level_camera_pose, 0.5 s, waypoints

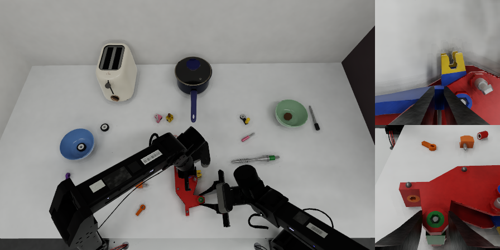R 43 749 90, -87 49 -4, -4 1 100, 26. L 4 742 193, 25 97 2, 7 0 -100, 8. Camera 805, -1 90 44, 100 1 0
R511687272413549496496501600026 L501685298525597502507500400008

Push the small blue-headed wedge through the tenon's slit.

R511687273413550497497501600000 L498685298525597502508500400000
